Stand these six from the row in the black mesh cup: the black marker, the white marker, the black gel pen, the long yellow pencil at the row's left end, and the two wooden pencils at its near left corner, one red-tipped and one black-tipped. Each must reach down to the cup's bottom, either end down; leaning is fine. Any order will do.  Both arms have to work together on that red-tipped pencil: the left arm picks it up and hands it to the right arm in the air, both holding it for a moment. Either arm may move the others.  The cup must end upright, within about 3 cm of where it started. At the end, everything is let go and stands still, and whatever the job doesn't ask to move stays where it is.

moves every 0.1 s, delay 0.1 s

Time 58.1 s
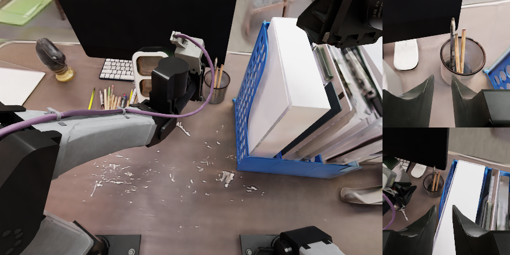C562 R547540315484534593598499517020 L508603344537527589593493463024

L429466470478494505500
L424471483477496504500
L426466498479498502500
L428470511480499498500
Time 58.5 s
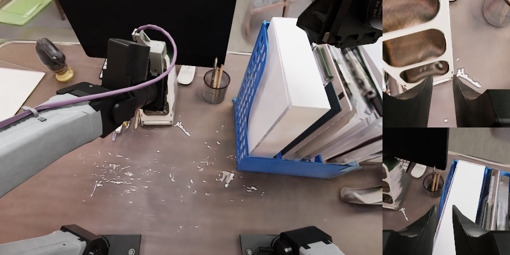C562 R547540315484534593598499517020 L479607329520567571597495477026

L431481519480500496500
L443499530483500494500
L453509538486500493500
L472515553493499494500
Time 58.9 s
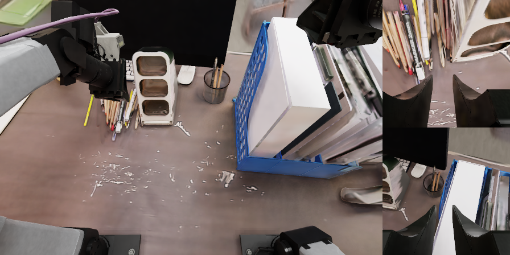C562 R547540315484534593598499517020 L454609331516588545599488488026

L484519565498497496500
L499523564501497499500
L510525559503496500500
L512518545505496501500
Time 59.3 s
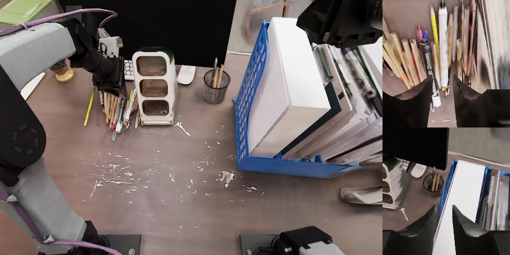C562 R547540315484534593598499517020 L448623347517592535599485492026

L512510535507496501500
L505496524507496501500
L500487521507496500500
L498484518507496500500
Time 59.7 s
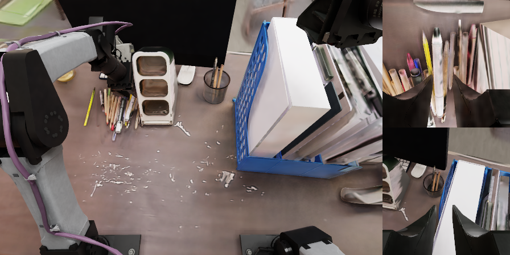C562 R547540315484534593598499517020 L452632353516593534599486493026

L499484518507497500500
L499484518507497500500
L499484518507497500500
L499486514506498500500
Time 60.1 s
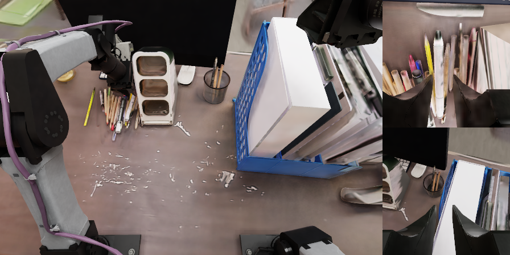C562 R547540315484534593598499517020 L452631354515592536599486494026

L499491508503499500500
L500495503
L500497502
hold
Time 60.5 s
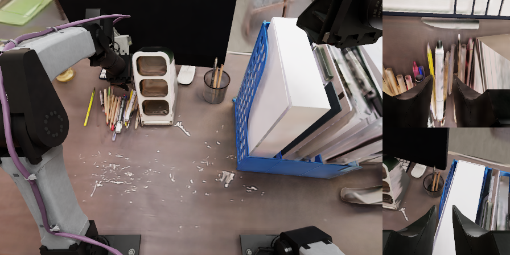C562 R547540315484534593598499517020 L452628358514590540599486495026

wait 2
L497505500
L495510501
L494515502
L494519502499501500500
L495517498
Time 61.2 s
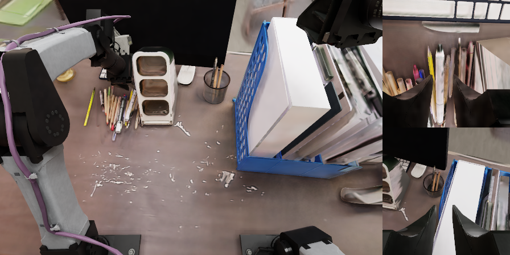C562 R547540315484534593598499517020 L452630359514590541599487495026

L496513497
L496509496
L496508496
L496508496
L496508496
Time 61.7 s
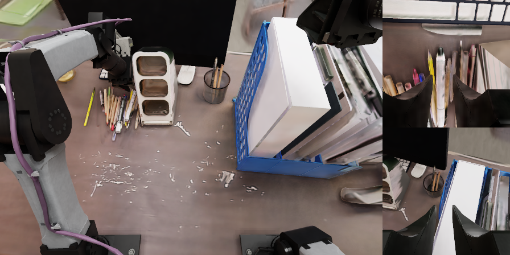C562 R547540315484534593598499517020 L451631359514590541599487494026

L497508496
L497509495
L499507495
L501505496
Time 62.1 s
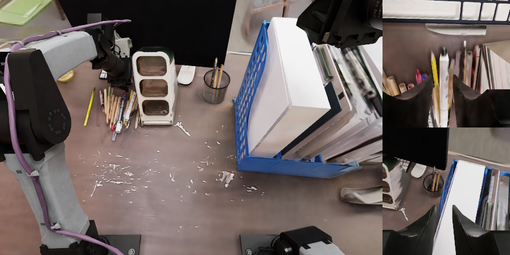C562 R547540315484534593598499517020 L450633359514591540599487494026

L502501498
hold
hold
hold
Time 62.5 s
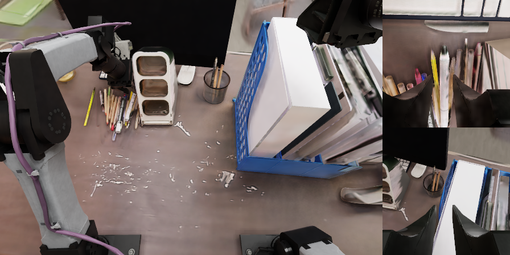C562 R547540315484534593598499517020 L450633358515591539599487494026

hold
hold
L501501499501500500491
L501503497501500500491
L503503496500500500494
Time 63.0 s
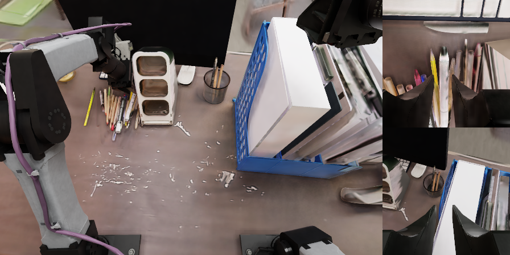C562 R547540315484534593598499517020 L450635358515591540599486494020

L505500499
L505498502
L504500501
L504501500
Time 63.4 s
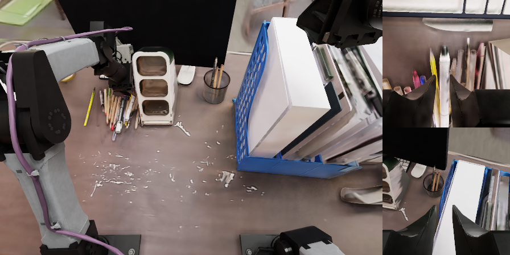C562 R547540315484534593598499517020 L450636357515591540599486494018

L504503499
L504504498
L504505497
L504505496
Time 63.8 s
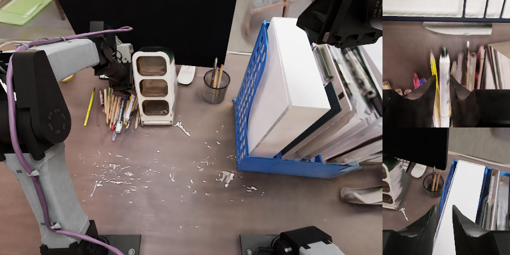C562 R547540315484534593598499517020 L451636358515590541599486493017

L504505495
L504505495
L504505495
L504505495
L504505495
L504505495
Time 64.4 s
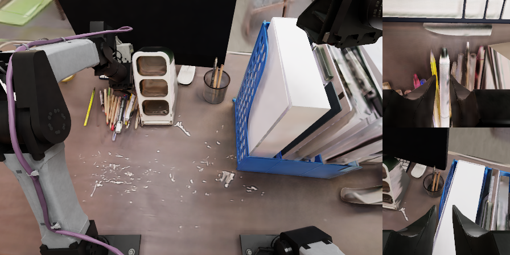C562 R547540315484534593598499517020 L451636359515590542599486493017

L504505495
L504505495
L504505495
L504505495
L504505495
L504505495
L504505495498500500495
L504506495498500500495
L504506495
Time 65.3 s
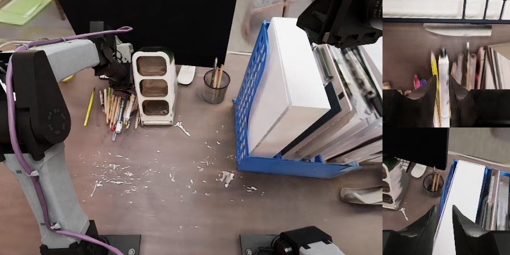C562 R547540315484534593598499517020 L450636359515589542599487493013

L504506494
L504507494
L504507494
L504507494
L504507494
L504507494
L504507494
L504507494
L504507494
L504507494
L504507494
L504507494
L504507494
L504507494
L504507494
L504507494
L504507494497500500487
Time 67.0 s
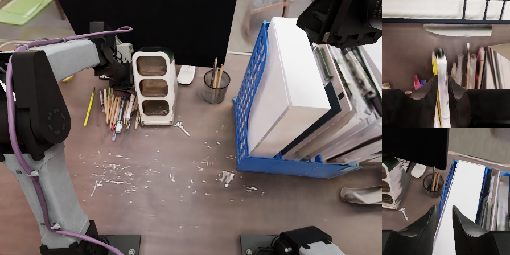C562 R547540315484534593598499517020 L450636359515589542599487493013

L504507494497500500487
L504507494497500500489
L504507494497500500489
L504506495497500500489
L504506495
L504506495
L504506495
L503506495
L503506495
L504506495
L504506495
L503506495
L503506495
L504506495
L504506495
L503506495
L503506495
L501502495
L498498495
L497489496
L496479497
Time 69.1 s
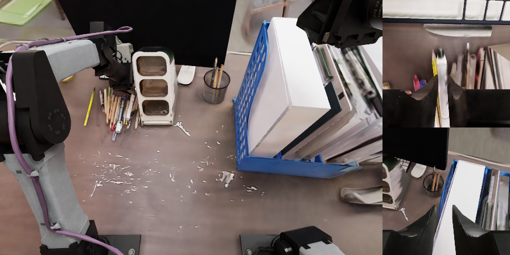C562 R547540315484534593598499517020 L451636358515590541599486494011

L494470501
L493461508504500500490
L492458515508500501490
L492455521511500501490
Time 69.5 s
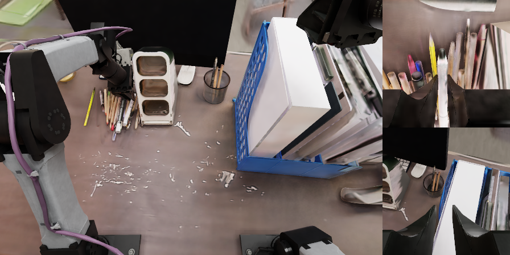C562 R547540315484534593598499517020 L451636352516594531599485495011

L492457523512500501490
L492460522512500501490
L492462522512500501490
L492463521511500501490
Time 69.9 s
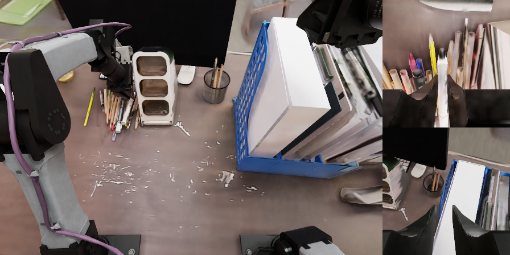C562 R547540315484534593598499517020 L451634352516594531599485495011

L492463521511500501490
L492463521511500501490
L494469518510500501490
L495476511507500500490
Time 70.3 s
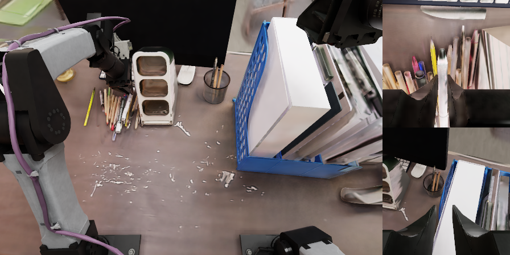C562 R547540315484534593598499517020 L451630355515593535599486494011

L495483506505499500490
L497491503
L500497501
hold
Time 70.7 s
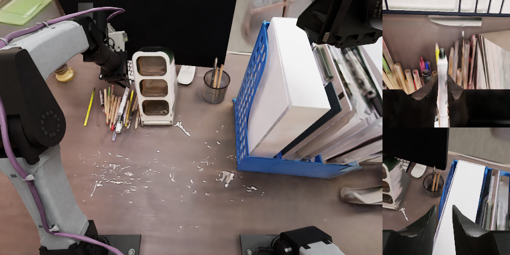C562 R547540315484534593598499517020 L449625357515591540599486494011

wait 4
L501502500
L501502499
L501502499
L501502499
L499494492500499498490
L497485486502497496490
L497469474505495495490
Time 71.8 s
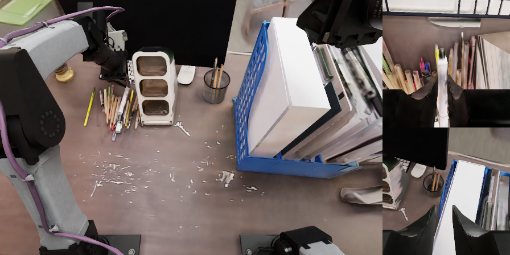C562 R547540315484534593598499517020 L449624357515590541599486494011

L496456466507494494490
L504446460512494496490
L512442459515495498490
L522445459518496501490
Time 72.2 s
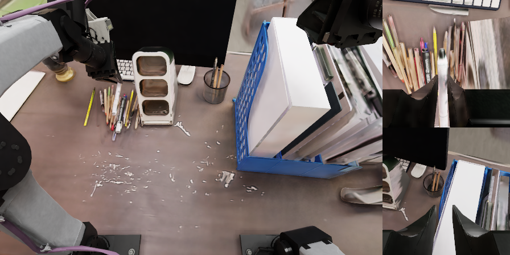C562 R547540315484534593598499517020 L448607348516583554598482497011

L530449463521497503490
L543462473522500503490
L547472483521502502490
L559487498520505500490
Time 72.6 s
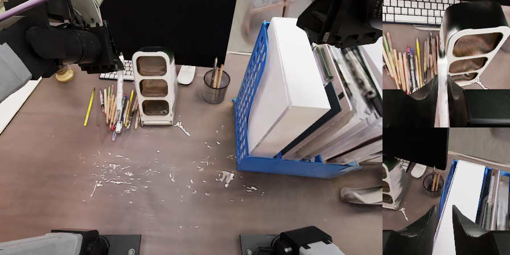C562 R547540315484534593598499517020 L462582339519560578598484489011

L567498508518508499490
L573507515517509499490
L574512519515508499490
L574519524514506499490
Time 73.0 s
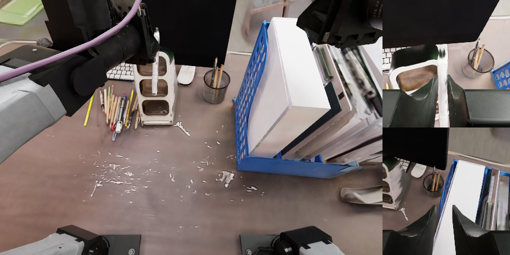C562 R547540315484534593598499517020 L491568344536524590593486466011

L574526527514504499490
L572530529514501498490
L571533531514499498490
L558539534509496500490
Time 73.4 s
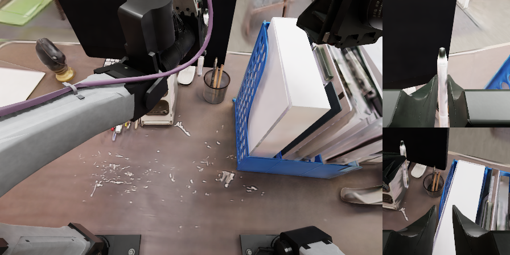C562 R547540315484534593598499517020 L516567351545499589589487456011

L546536536507495500490
L528529532504494501490
L517526527502495502490
L509520517500496502490
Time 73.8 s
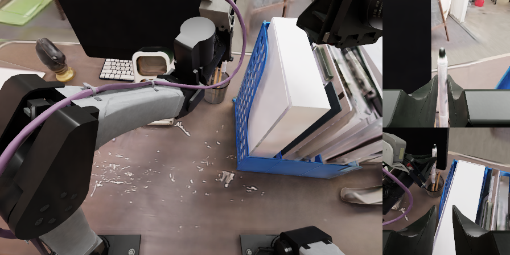C562 R547540315484534593598499517020 L531575361544490589589488455011

L506515510499497502490
L503513506499497502490
L503513505499497502490
L503515505498497503490
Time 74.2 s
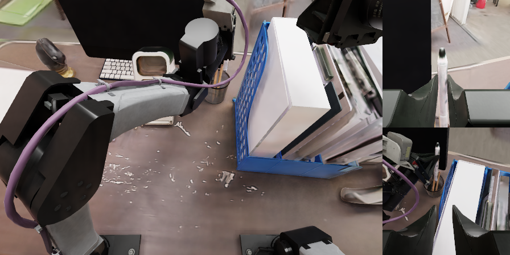C562 R547540315484534593598499517020 L532576363543488589589488456011

L503516505498497503490
L503514504498498503490
L502511502
L501505501
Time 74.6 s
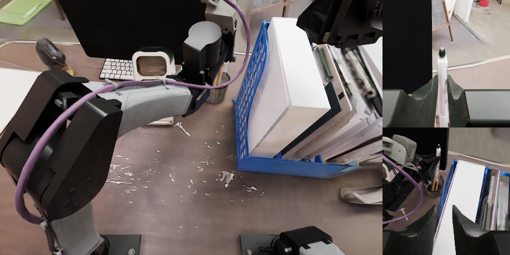C562 R547540315484534593598499517020 L532579364541490590590490458011

hold
hold
hold
hold
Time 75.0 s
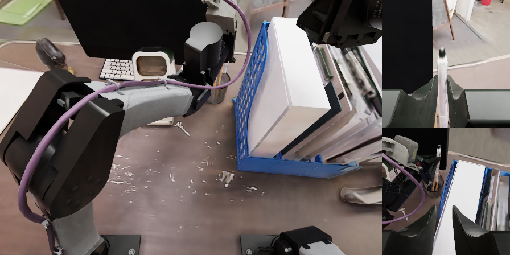C562 R547540315484534593598499517020 L532579364541491591590490458011

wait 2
L500510498499500501490
L499520496497500502490
L499530495497500502490
L499538494
L499550493497500502490
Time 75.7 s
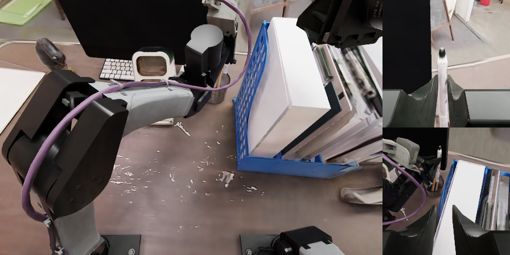C562 R547540315484534593598499517020 L533581364541490591590490458011

L499557492496500503490
L499559492496500503490
L497556492496500503490
L496552492497500502490
